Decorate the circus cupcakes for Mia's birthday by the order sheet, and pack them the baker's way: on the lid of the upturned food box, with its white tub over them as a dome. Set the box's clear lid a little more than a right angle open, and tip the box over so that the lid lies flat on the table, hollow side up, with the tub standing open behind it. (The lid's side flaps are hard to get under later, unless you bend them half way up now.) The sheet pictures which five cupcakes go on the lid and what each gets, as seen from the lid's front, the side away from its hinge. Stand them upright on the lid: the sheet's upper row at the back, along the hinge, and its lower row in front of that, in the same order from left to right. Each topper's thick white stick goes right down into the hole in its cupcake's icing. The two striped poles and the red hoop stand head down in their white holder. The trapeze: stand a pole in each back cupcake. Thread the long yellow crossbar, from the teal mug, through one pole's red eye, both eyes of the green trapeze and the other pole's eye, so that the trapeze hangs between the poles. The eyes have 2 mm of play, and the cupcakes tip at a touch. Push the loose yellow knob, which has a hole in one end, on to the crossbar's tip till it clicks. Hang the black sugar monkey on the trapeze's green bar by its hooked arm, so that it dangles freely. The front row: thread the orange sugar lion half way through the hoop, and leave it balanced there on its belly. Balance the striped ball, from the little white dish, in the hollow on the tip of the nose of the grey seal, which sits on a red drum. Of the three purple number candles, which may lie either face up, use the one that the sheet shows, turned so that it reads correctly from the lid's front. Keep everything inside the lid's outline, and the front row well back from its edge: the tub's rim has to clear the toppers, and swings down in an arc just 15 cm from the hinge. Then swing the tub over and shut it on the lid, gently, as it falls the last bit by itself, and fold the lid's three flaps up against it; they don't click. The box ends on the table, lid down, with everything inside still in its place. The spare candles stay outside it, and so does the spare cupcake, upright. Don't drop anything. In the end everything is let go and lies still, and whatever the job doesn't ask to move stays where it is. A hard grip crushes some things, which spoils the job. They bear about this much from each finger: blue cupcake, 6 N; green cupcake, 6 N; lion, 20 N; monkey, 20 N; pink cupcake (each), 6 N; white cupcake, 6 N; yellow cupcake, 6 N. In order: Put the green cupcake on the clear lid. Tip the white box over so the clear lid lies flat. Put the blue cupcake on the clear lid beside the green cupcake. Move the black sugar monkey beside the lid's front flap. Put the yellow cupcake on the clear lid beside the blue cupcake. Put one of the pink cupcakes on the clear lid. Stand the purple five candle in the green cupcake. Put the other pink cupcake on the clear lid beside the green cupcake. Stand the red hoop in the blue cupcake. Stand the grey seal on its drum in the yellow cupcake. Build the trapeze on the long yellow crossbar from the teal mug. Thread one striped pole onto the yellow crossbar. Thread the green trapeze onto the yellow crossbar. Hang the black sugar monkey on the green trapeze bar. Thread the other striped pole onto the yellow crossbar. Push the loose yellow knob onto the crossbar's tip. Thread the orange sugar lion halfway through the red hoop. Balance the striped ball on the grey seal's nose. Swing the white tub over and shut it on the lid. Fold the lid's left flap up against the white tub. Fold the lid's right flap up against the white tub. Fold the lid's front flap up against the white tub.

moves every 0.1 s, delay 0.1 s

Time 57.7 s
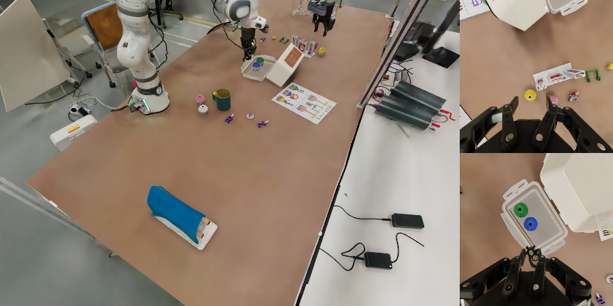C554 R520692555502600500549499413034e433564500 L631684599503600502445500584067e555568680

R501504540500485503500 L522528502498503503500
R501506541500485503500 L520532501497503503500
R502507542500484503500 L518536500497503503500
R502508546500482503500 L519540500497503503500
R502507539500484503500 L515534499497503503500
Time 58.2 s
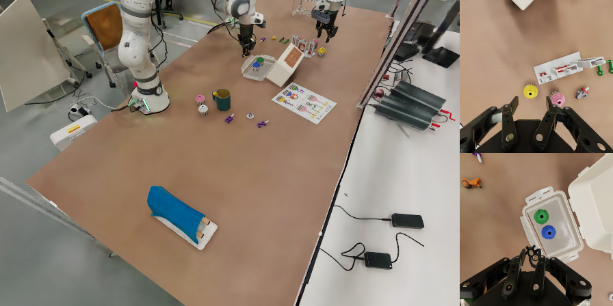C554 R518695570503600500563498423034e437568504 L639696602503600503445499584067e561574676

R502509541500483503500 L510522497496503503500
R502511542500482503500 L504510495496503503500
R501512546500480503500 L500501494496502502500
R501515549500479503500 L499497494496502502500
R501518550500479503500 L498497495496502502500
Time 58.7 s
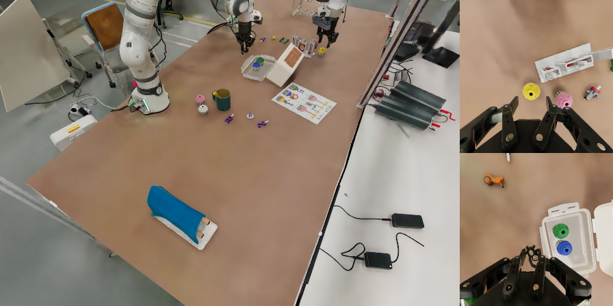C554 R517699585503600500577498437034e443574510 L643704603502600503445499584067e565579674

R502517545500481503500 L497498496497502503500
R503522542500486503500 L497499497497502502500
R504524537500491503500 L497499499498502502500
R504524533500495503500 L498499500
R505522528500497503500 L498499500
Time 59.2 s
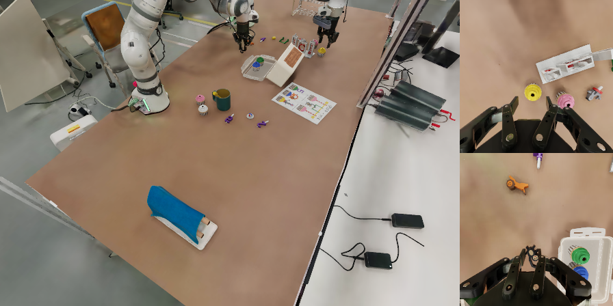C554 R514706600502600500587498451034e448582517 L643704602501600500447500585067e566579674

R506516520
R508515512
R508514505
R508513502
R507512501
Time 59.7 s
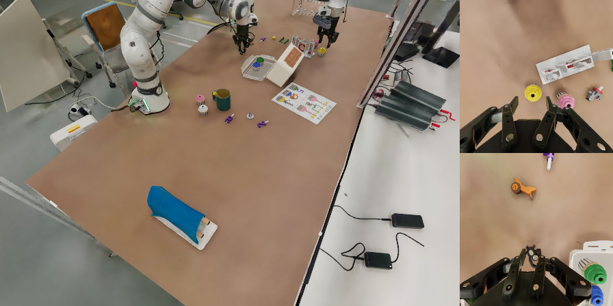C554 R514712606500600501588500453034e452588521 L643704601500600500448500585067e566579674

R507511501
R507509502
R507509503
R507509503
R507508503 L499500502
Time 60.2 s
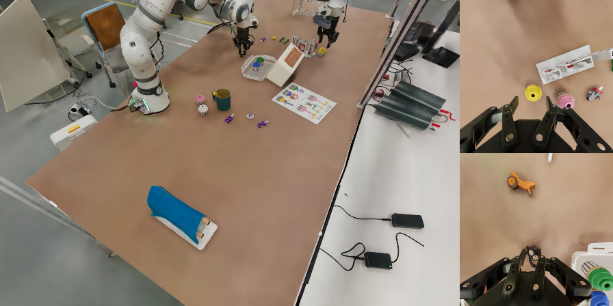C554 R514716606500600500588500453034e453591521 L643703601500600500448500585067e566578674

R507506503 L499501502
R507504504 L499501502
R508502504501501499510 L499501502
R508502504501501499510 L499501502
R506502504501501499508
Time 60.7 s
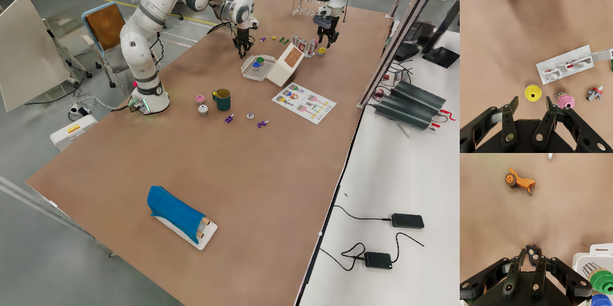C554 R514717606500600500588500453040e453592522 L643703601500600500448500585067e566578674

R504502503
R502502502
hold
hold
hold
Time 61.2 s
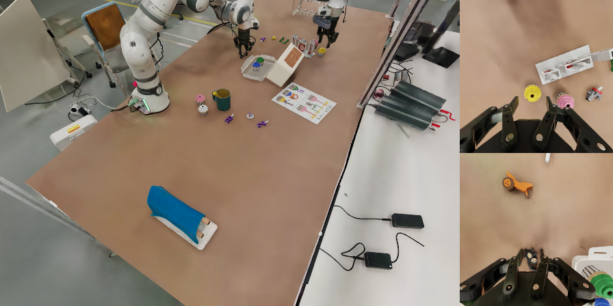C554 R516718607500600500588500452044e454593522 L642704602500600500448500585067e566578674

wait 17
R499485499 L501511498496500497500
R499471499 L501522497492500494500
R492465487499502502500 L501527498492500495500
R483465474498505504500 L498528499494500497500
R477472468497506506500 L499522498495500499500
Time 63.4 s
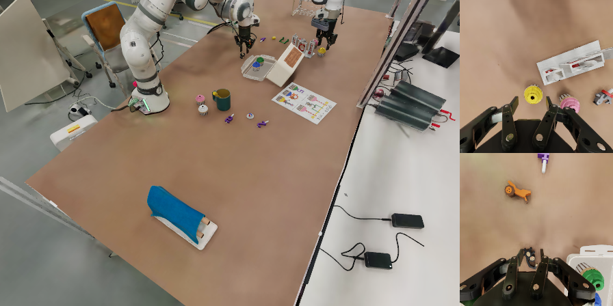C554 R518713606502600501588498452044e452590521 L643708602505600496447506585067e566578674

R471480460497507506500 L501519495496500500500
R467485455497507507500 L502518494497500500500
R463487452498507507500 L502519493497501500500
R468489464499505506500 L503516493497501500500
R469489464500505505500 L502513493497501501500
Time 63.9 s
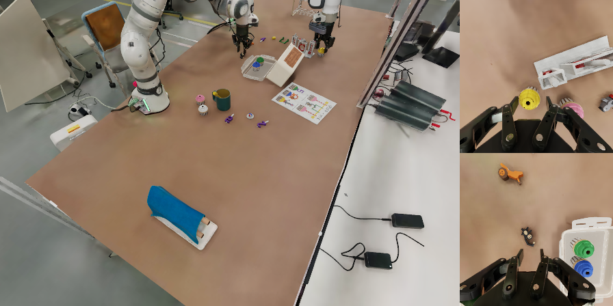C554 R512707593499600497584499445044e447580515 L642714603506600494447508585067e567580674

R468489464500505504500 L503509493497501501500
R466490461500506504500 L503506492497501501500
R472491470501505503500 L503505492497501500500
R472490469501504503500 L503505492
R471490467501504503500 L503505493
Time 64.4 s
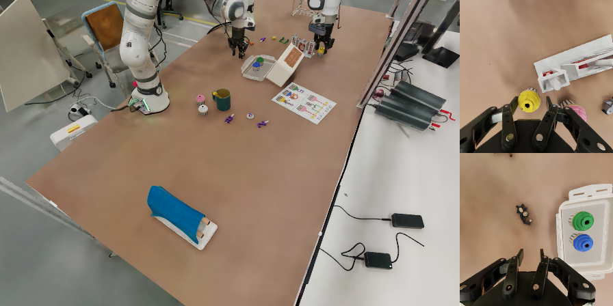C554 R504706580495600494581500441044e441572509 L642715602506600494447508584067e567581673

R469490462501505503500 L503505495
R475490471501503503500 L503503497
R475490469501503502500 L503501497
R473490469502502502500 L501499498
R470490464502502503500
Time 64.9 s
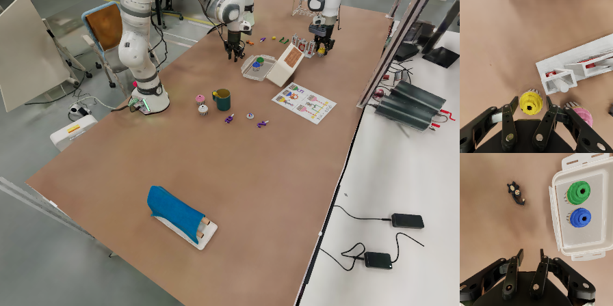C554 R497704567493599493576501435044e434566505 L643717601505600492448510585067e569582673

R476491472502501502500
R476490470502501502500
R475490469502501502500
R472491464501501502500
R478491473
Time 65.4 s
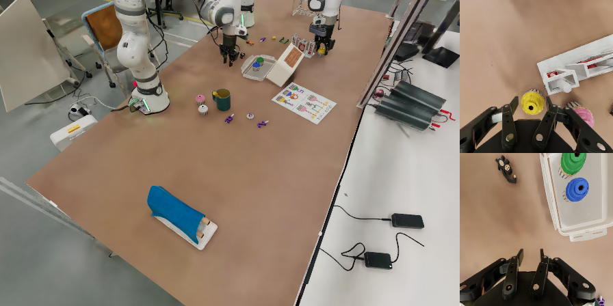C554 R490703554490599492573502431044e426561501 L643716601506599491448510585067e569582673

R478491471501500501522
R477491470502500501522
R474492465502501502520
R480492473502500501510
R480492472501500501500
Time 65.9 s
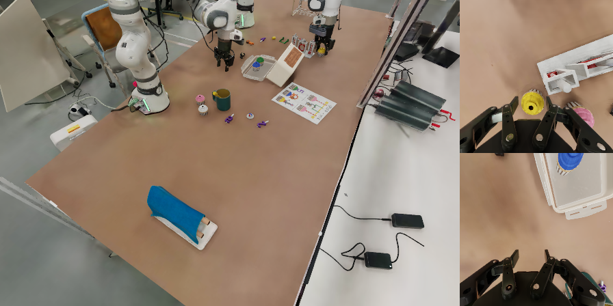C554 R482703541488599491570502428065e417557500 L643716601506599491448510585067e569582673

R479492470501501500500
R477493465501501501500
R482493472
R482493470501500500500
R481493468501501500500
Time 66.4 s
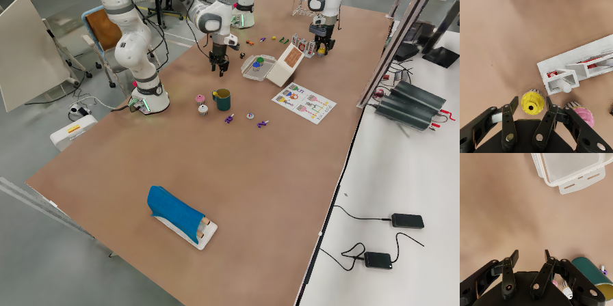C554 R475702529486598490567502426066e407554499 L643716601506599491448510585067e569582673

R479494463501501501500
R484494472
R483494471501501500500
R482495469501501500500
R479495464501502501500
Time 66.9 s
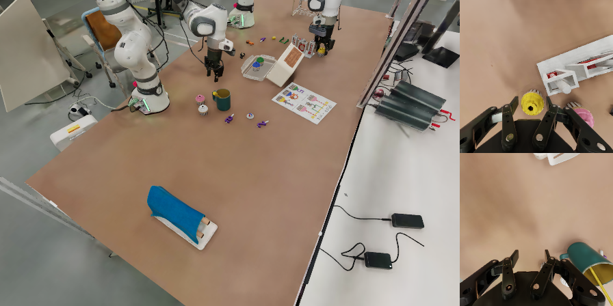C554 R469702517484598489563501423066e398553498 L643716601505599492448510585067e569582673

R484495472
R483495471501501501500
R482496469501502501500
R480497466500502501500
R484496472
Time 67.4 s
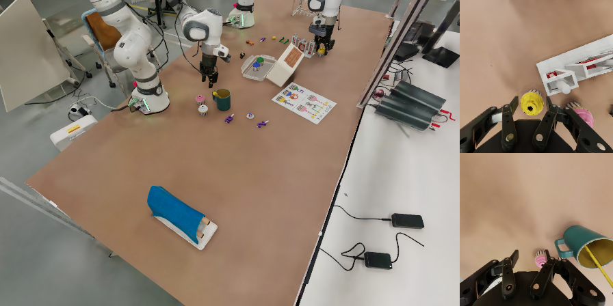C554 R462702504482598488559501419066e391553498 L643717601505600492448510585067e569582673

R486497475500501501500
R489497478500501501500
R491498480500501501500
R492498481500501502500
R494497483
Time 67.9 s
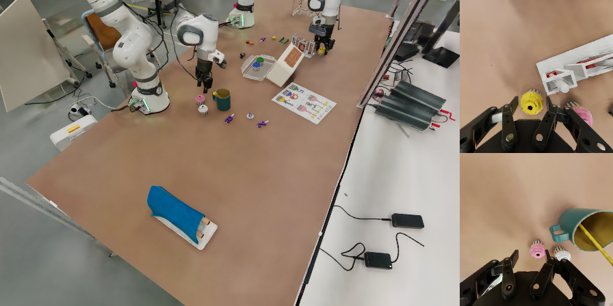C554 R456703496480597488554500416066e387553498 L643716601505600492448510585067e568582673

R496497485500499501500
R497497486
R497496487499498501500
R498496487
R498497488499498501500
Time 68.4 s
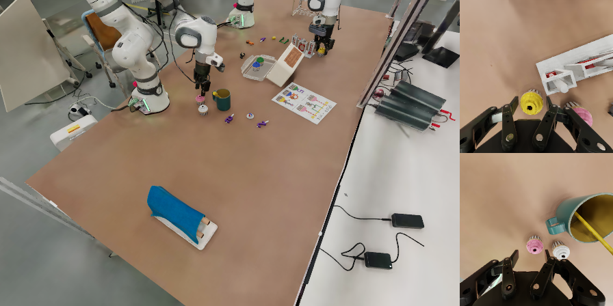C554 R454704491479597487551500414066e386553498 L642716601505600492448510585067e568582673

R499496490
R500496493
R502496495
R502495496
R503495496
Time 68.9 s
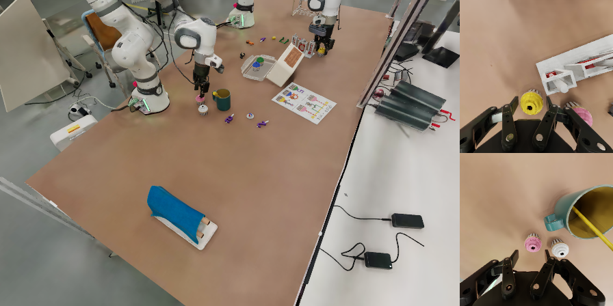C554 R453704490478597487551500414066e386553498 L642716601505600492448510585067e568582673

R503495496
R502496496
R501496497
R500497499
hold
hold
